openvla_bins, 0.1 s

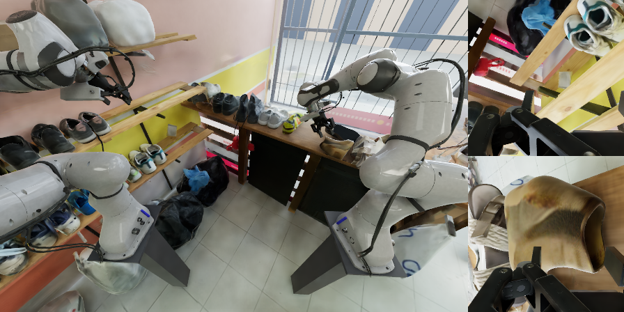R 583 -130 1043, 45 89 10, -41 10 90, 70. L -500 -228 725, 4 32 95, -100 -1 5, 89. Camera 716, -2 -72 -69

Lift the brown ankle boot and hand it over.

130 133 129 128 128 128 204 128 128 128 128 128 128 255
